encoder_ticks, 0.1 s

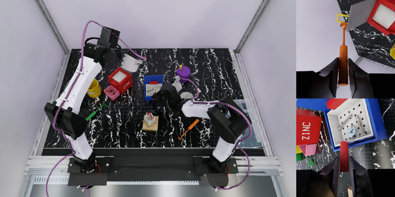R joints 39 101 48 17 11 65, 350 -14 66, 73 36 -58, -18 -72 -68, 14. L joints -22 101 114 -61 -2 95, 446 171 307, 63 -22 -74, -66 36 -66, 16. Camera -176 11 952, 51 1 -86, 0 -100 -1
2495,3194,2599,2241,2169,2790,14,1794,3199,3340,1357,2020,3126,16

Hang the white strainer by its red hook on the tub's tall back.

2503,3162,2615,2194,2175,2794,0,1794,3199,3340,1357,2020,3126,0
